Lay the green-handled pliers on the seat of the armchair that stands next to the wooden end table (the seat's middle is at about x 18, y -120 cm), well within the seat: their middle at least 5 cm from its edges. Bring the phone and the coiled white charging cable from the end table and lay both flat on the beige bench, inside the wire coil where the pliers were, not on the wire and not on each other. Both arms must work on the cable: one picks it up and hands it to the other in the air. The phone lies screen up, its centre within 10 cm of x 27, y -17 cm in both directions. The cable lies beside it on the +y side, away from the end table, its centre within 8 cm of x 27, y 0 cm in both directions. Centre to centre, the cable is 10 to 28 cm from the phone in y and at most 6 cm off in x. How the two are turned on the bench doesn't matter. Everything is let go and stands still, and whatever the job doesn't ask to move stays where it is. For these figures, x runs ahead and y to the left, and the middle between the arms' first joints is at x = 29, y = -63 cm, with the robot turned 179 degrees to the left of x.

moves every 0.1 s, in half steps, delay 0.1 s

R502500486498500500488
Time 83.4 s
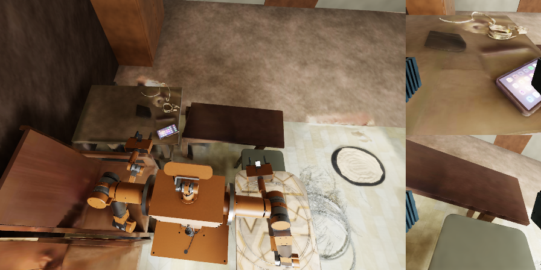C562 R597816373510537592596471501088e601794226 L404810417510534594599498490088e387808273

R509502473496500500488 L504502500
R512502444490502503494 L504504498
R519502419486502504500
R520502395483500506500
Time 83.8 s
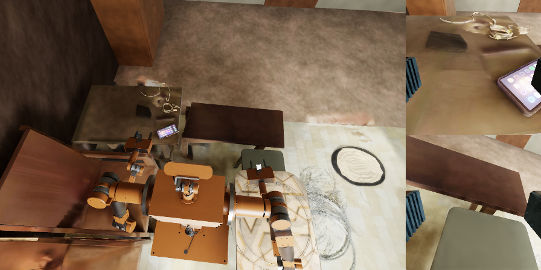C562 R598815364509542590597475502077e603788219 L404810417510534594599498490088e387808273

R524504380479500508500
R524502376479502506500
R524504374479502506500
R523506370477500509500
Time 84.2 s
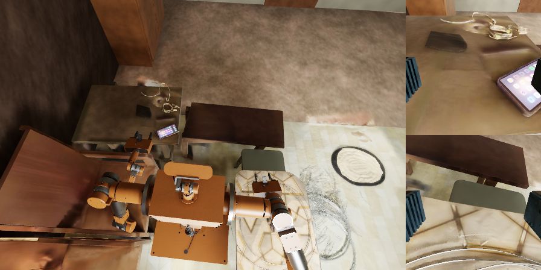C562 R602815339507555583598482503077e610764201 L404810417510534594599498490088e387808273

R525508368477500507500
R523508368477500507500
R521506369477500507500
R521504371477500507500
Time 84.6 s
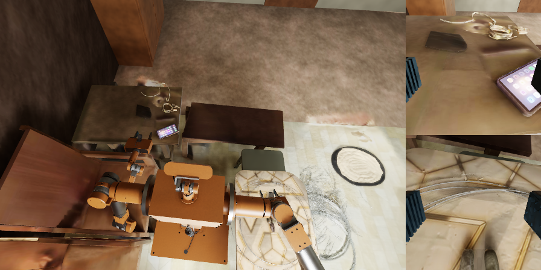C562 R606815313503567575599490505077e617729190 L404810417510534594599498490088e387808273

R521506367475502509500
R521508381479500508500
R519512387481500506500
R516518416484500504500
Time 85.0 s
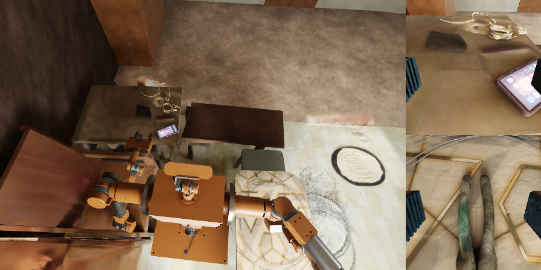C562 R609815287499577564600498504077e623698192 L404810417510534594599498490088e387808273

R511522442488498503500
R507520471
R503516492
R504508500
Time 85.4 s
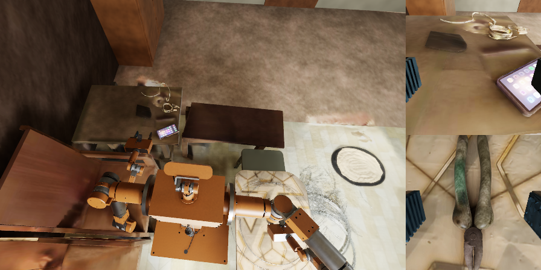C562 R611819276497581558600501504077e627690196 L404810417510534594599498490088e387808273

R504504500
hold
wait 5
R500512504
R499524508
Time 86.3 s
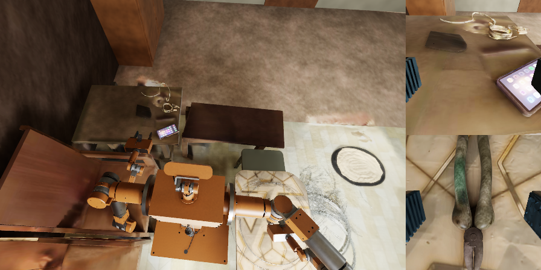C562 R611820276497581558600501504077e627693196 L404810417510534594599498490088e387808273

R500540514
R500554514502498500500
R499550512
R499542506
